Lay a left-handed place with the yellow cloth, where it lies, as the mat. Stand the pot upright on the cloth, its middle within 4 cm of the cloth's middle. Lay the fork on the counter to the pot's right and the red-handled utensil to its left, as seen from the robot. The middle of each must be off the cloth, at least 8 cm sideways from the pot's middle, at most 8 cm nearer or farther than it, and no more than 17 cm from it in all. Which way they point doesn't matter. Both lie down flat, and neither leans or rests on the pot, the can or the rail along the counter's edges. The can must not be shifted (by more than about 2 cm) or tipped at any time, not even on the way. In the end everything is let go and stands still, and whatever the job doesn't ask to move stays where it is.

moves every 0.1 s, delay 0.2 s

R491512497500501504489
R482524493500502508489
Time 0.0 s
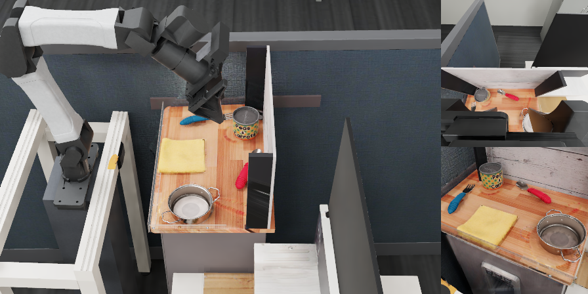C545 R498715488575566497496500400073

R482524494500502509500
R477536491501503515491
R476544489502504519488
R477547489502504520500
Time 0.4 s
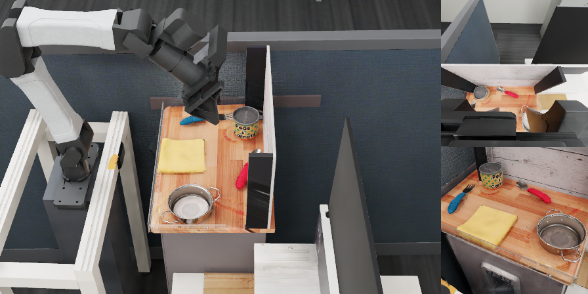C545 R496717487573569496495500400058

R476551489502504522490
R474554489502505523488
R477546491502504520500
R476547491502504519500
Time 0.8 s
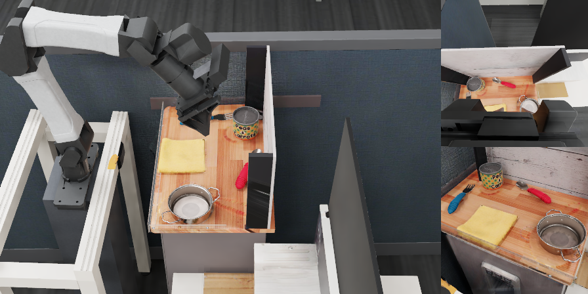C545 R490726484561579494491500400039

R475548490502504518500
R475547491503504518500
R479546492502502513500
R484541493501500508500
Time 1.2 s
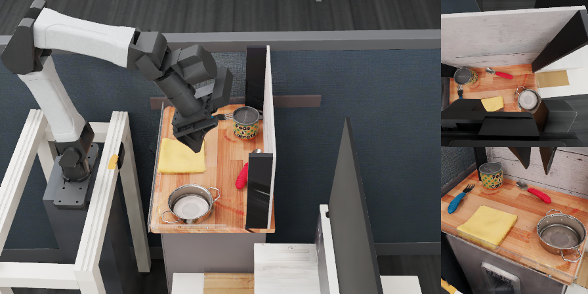C545 R485736481549587493486500401041

R486538494501500505500
R486533496501499505500
R487526498501499505500
R488523500501499505500
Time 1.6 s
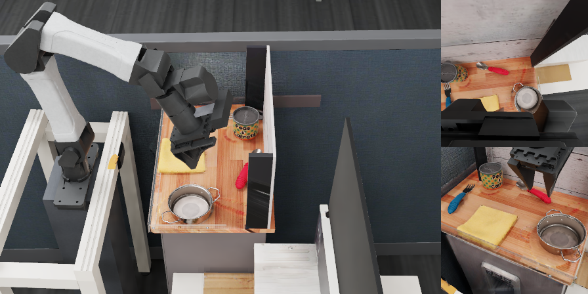C545 R483745478545589492484499401041

R490522500501499504500
R490523500501499504500
R489523500502500505500
R489523500502500505500
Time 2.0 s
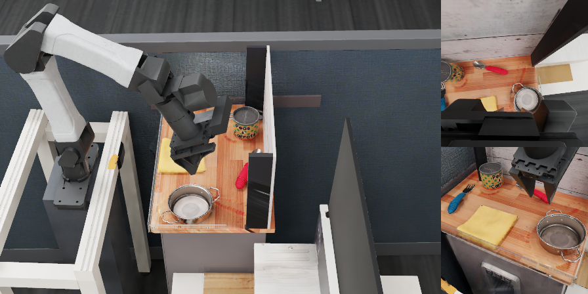C545 R483749478546589492485499401041

R490524500502500506500
R489523501502499506500
R488521501502499506500
R487519501502499506500
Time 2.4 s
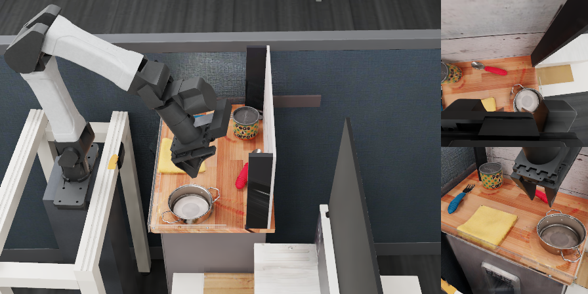C545 R483751477547588492484499401041

R488517501502500506500
R489517501502500506500
R489517501501500506500
R490514501501500505500
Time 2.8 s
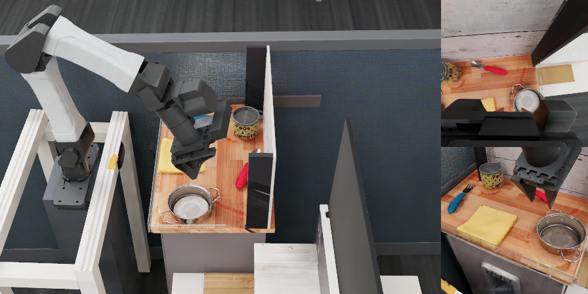C545 R483752477546588492485499401041

R494508501501500503500
R498503500
hold
hold
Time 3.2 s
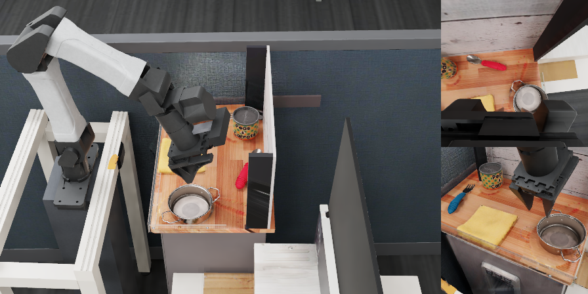C545 R480756478542590493485500401041

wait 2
R499507500
R499514499500500501500
R499519499
R499518499
R500515500500500502500
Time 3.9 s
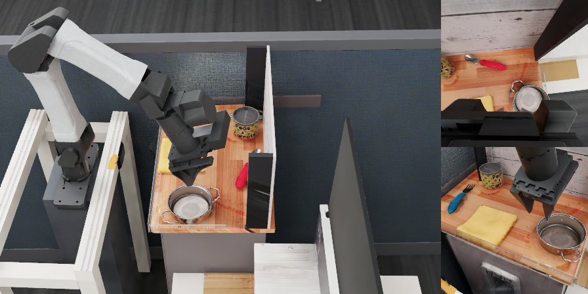C545 R480759477542590493485500401041

R501508500
R502507500
R502506500
R501508500
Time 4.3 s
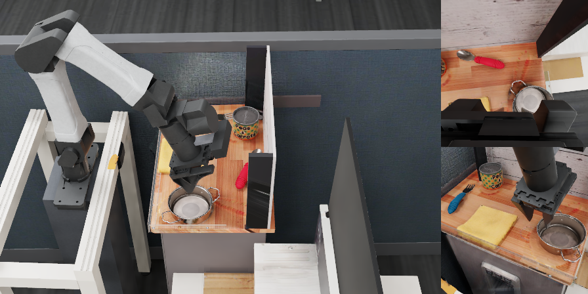C545 R480764477540591494485500401041

R500507500
R501507500
R502507500
R501505500
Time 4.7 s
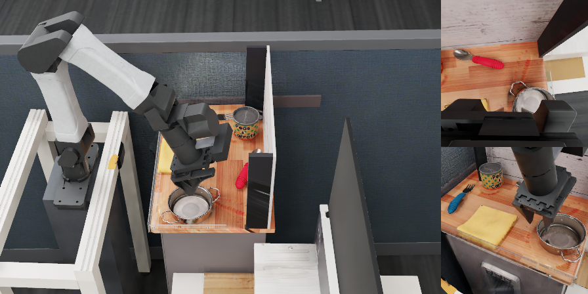C545 R481766477540591494485500401041

R500502500
hold
hold
hold
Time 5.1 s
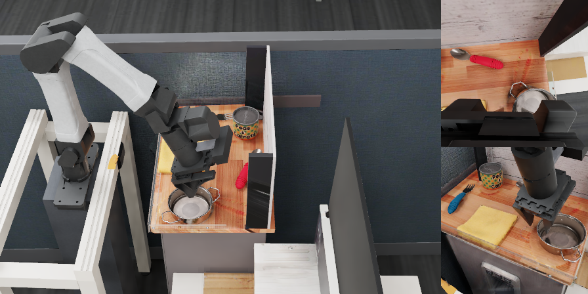C545 R481768477540591494485500401041

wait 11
R501499500500500499460
R501499500500500499460
R500499500500500500475
R500500501500500500493
R500500501500500500493
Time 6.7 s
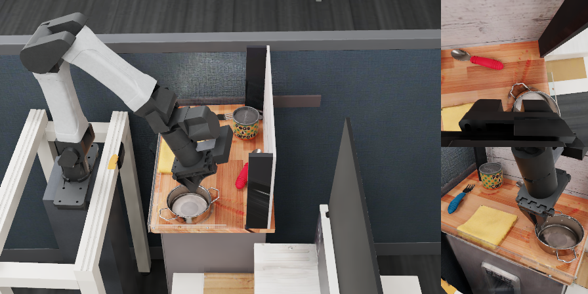C545 R481768477541591494485500401007

R499500500500500500493
R504483504500499498493
R509466508499499495493
R509460520499495494493
R512457529499491491493
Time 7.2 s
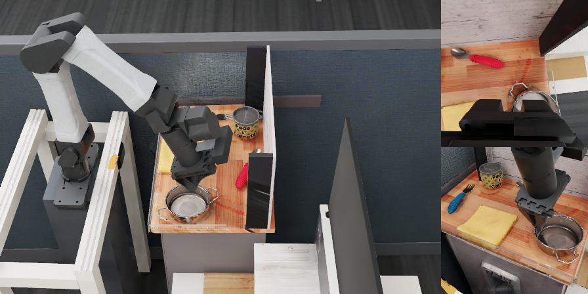C545 R480767478538592494485500401007

R507464532499490492493
R499476534499490495493
R496482537499489497493
R493486539500488497493
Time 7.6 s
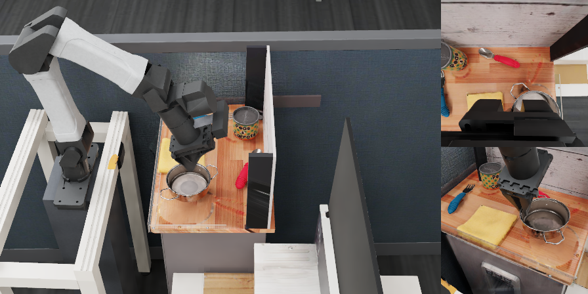C545 R480758487541591499496501400007

R495488528500492497493
R493493527499493498493
R488499531499492499493
R485502537499489500493
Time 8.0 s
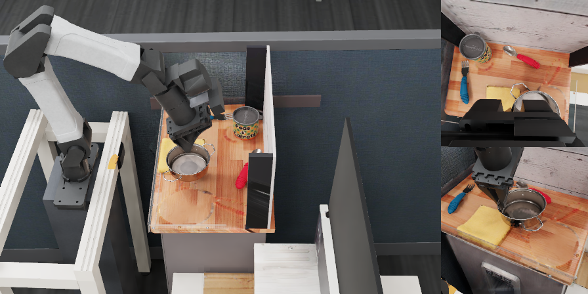C545 R478756499542591505511501401007

R486503526499493500493
R488507520499495500493
R490511516499496500493
R491512517499496500493
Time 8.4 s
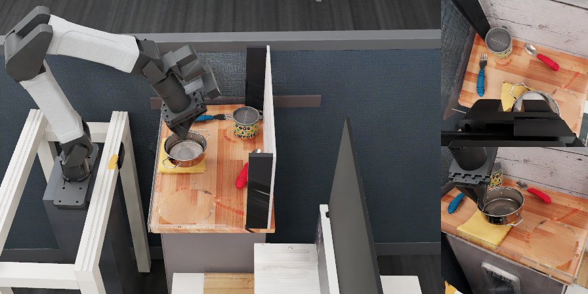C545 R474757510540591511523501403007

R492511515499497500493
R492511512498498501493
R493510507
R494511503
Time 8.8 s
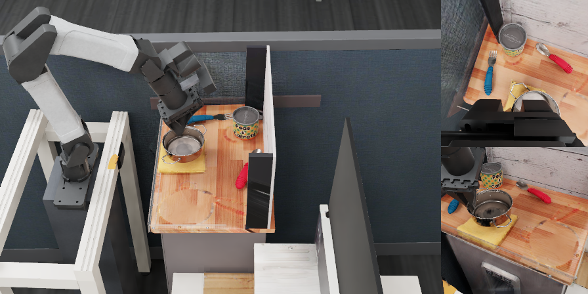C545 R472759516540591513529501404007

R496511501
R495512500
R494513500
R494513501
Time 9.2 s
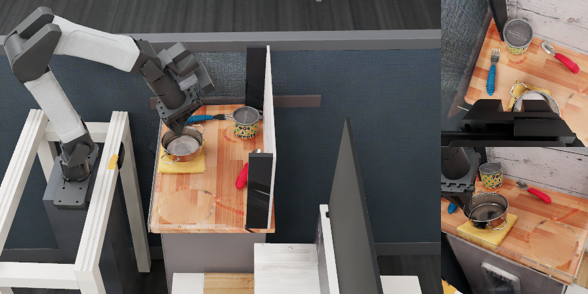C545 R471761518540591513530501405007

R495511501
R495508499
R496505499
R497504499
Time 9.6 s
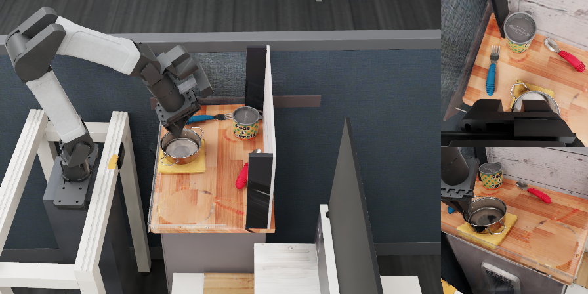C545 R470764519539591513530501405007

R498503499
R498503499
R498503499
R498503499
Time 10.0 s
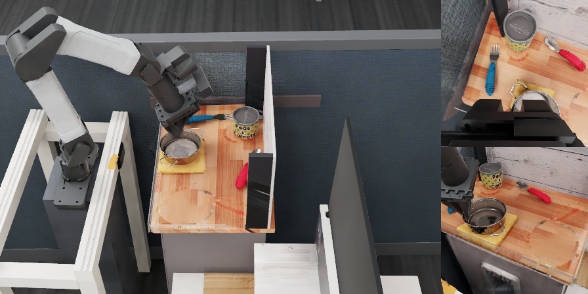C545 R470765519539591512529500404007

R499502499
hold
hold
R499501500500499500519
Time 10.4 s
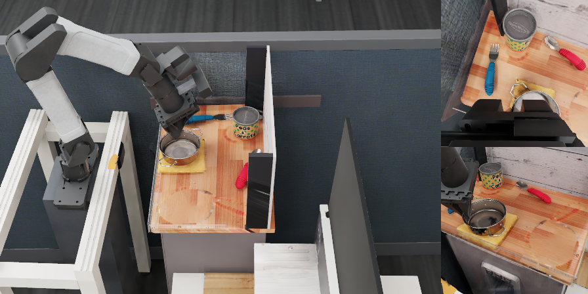C545 R470765519539591512529500404007

R499501500500499500519
R499500500500499500516
hold
hold
R501498501
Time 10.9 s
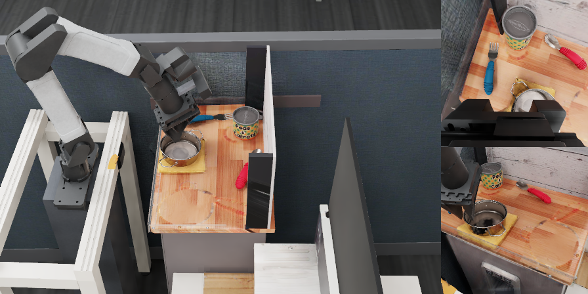C545 R469766518539591511529499404026

hold
R504479503502500497500
R507459506504500495500
R513445515505502495500
R523438527508503494500
R528455535508505495506
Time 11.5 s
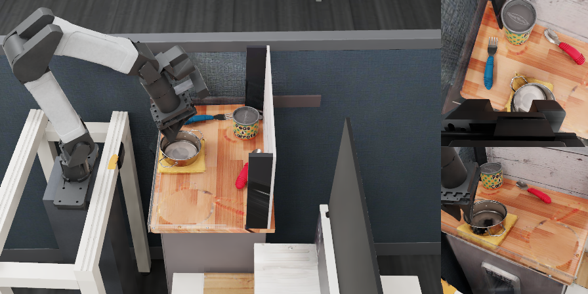C545 R467762518536593510529499404026

R529474538508506497506
R526489536506506500500
R523502529505507501507
R521508524505507500507
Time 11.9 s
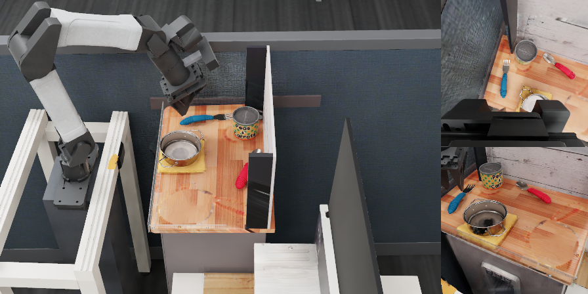C545 R474750528540591515528503404032

R517511519504506500500
R514509516504505500500
R511503512503504499500
R509503509503503499506
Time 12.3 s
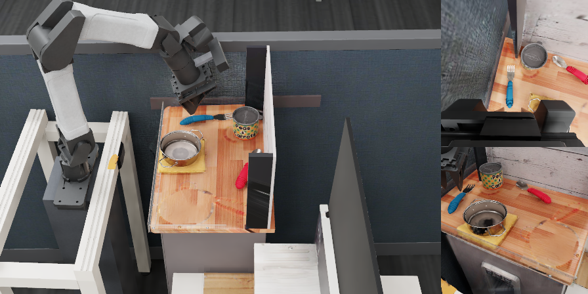C545 R479755534538591515523506403039

R508504507502503499506
R506506506
R504508504
R503508503
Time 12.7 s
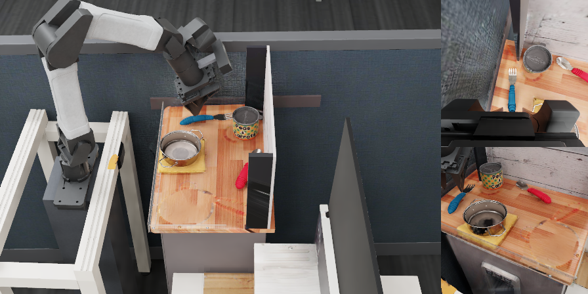C545 R481757537539591516522508403045

R501510501501502502500
R499512500
R498510500
R498507499
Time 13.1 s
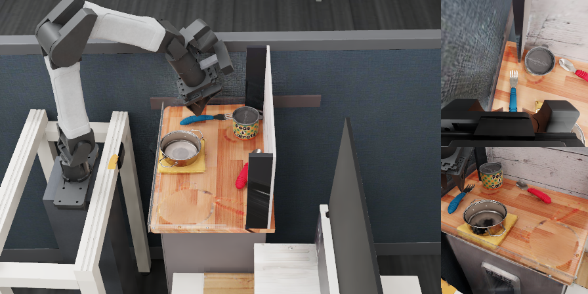C545 R482759538540590517521509403045

R499505500
R499504500
R499504500
R499504500
R499504500
R499502499
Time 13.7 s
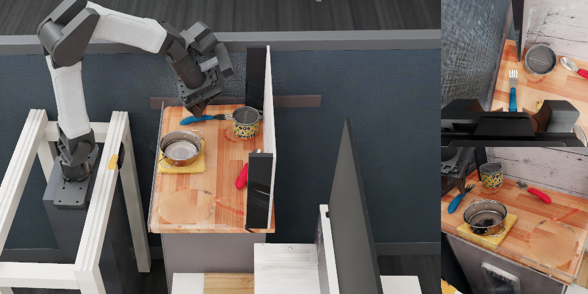C545 R482760538539590516521509403045

hold
hold
hold
R501502501
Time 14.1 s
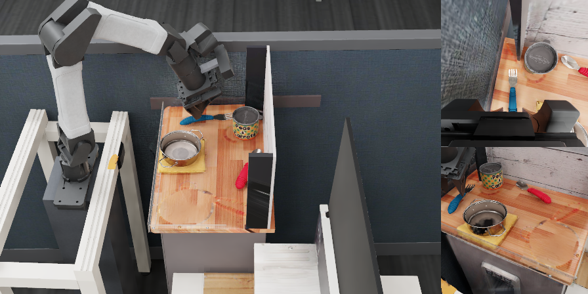C545 R482761538539591516520509402045

R501505501500499500500
R501508501
R500510500500498500500
R500510500
R500508500
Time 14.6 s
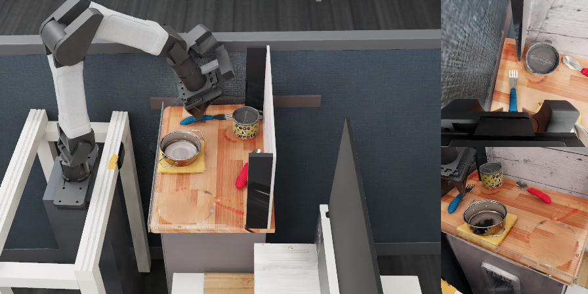C545 R483763538539590517520509402045

R500508500
R501508500
R501509500499497500500
R501509500
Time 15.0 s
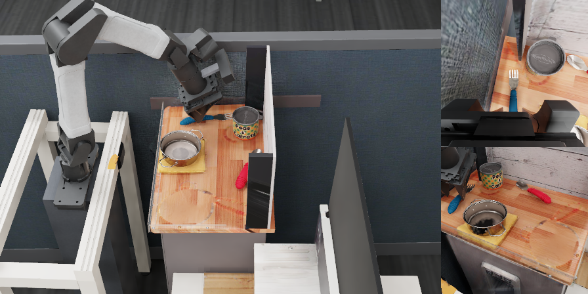C545 R483765539539590517520510403045

R500508499
R500508499
R501508500
R501509500
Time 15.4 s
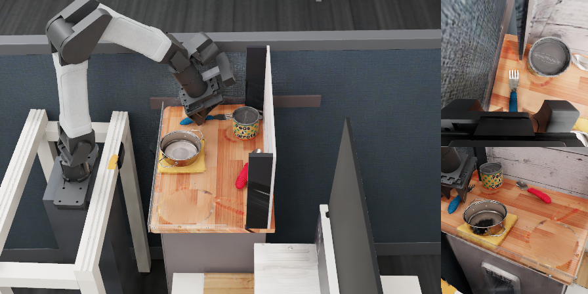C545 R483768539539590518521510403045

R501510500
R501510500
R500500500500500500500
hold
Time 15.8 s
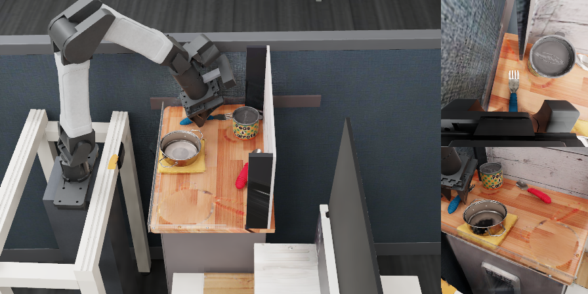C545 R484770539539590518521510403045

R500499500
hold
R500498500
R499497500
R499496499
R499495499
R499494499
R499494499
R499494499500500500495
R499494499500500500495
R499494500500500499490
R501493501501500499490
R502494501501500499490
R503494502501500498490
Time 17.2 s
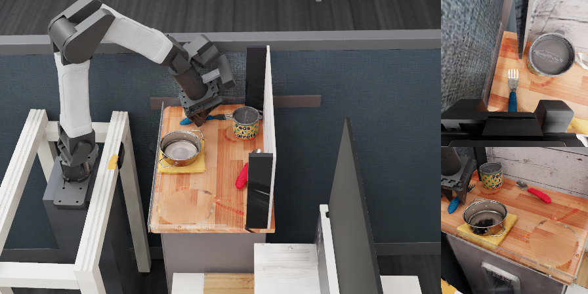C545 R483770539538591517521509403032

R503494502501500498495
R503495502501500498490
R503497501501500499495
R502498501500500499495
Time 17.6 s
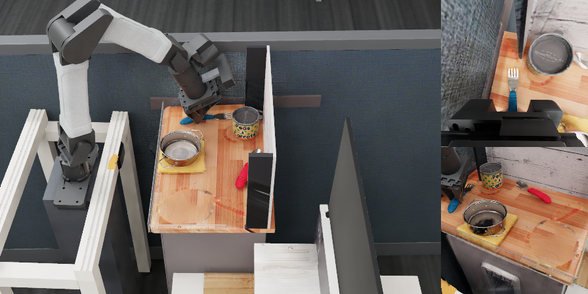C545 R483769539539591517521510403021

R501485501501500498495
R501472500502500496505
R496456495503500495500
R492446493504500494500
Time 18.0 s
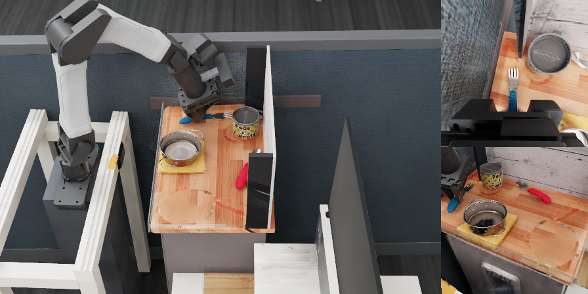C545 R481767538538591517521510403020

R485455486502500496500
R482468482501500498500
R478480477499500501500
R485491482
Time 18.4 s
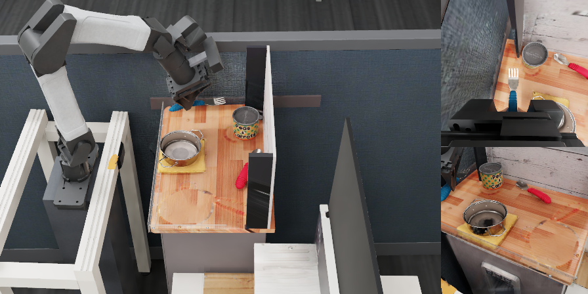C545 R476752534541589519521511403020

R485494477
R481496470498498502500
R478495464498498502500
R483497462498497502500
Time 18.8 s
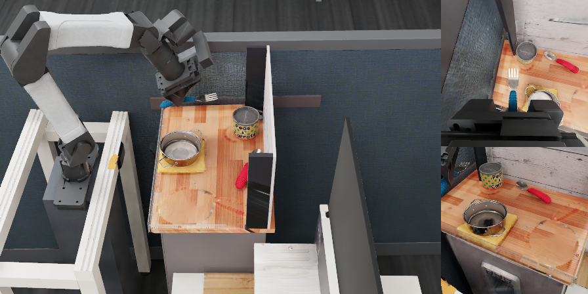C545 R471745528542589519520512403020

R486502459498497502500
R487507459497496503500
R491510459497495503500
R496512459498494503500
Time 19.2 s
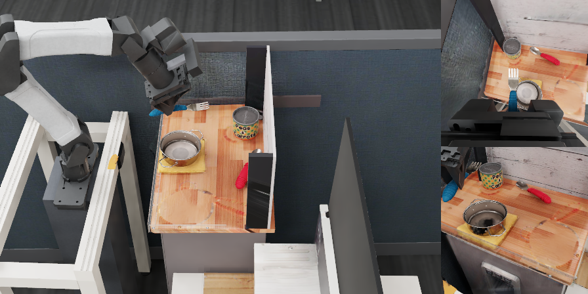C545 R466741515544588518517512402020

R498514460498493504500
R504512462498492503500
R511509465498492502500
R516507465499492502500
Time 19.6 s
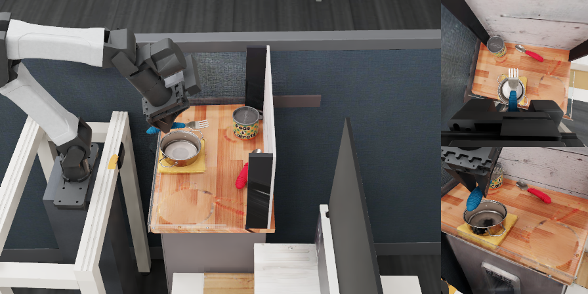C545 R466741501544588516515511402020

R515502477499492500500
R519504477499493498500
R521511474499494498500
R522515470499496499500
